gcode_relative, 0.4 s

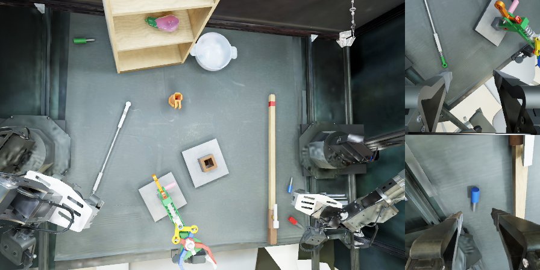R -142 -335 67, 13 -3 -99, 25 97 0, 36. L -97 288 225, -19 -37 -91, -45 -79 41, 55. Camera -4 200 850, 6 -26 -96, -1 -97 26

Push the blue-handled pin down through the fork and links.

T1 G91 G1 X2.2 Y0.0 Z-34.0 A-0.6 B-1.0 C-3.2 S37.0
T2 G91 G1 X0.0 Y0.0 Z0.0 A0.0 B0.0 C0.0 S56.2
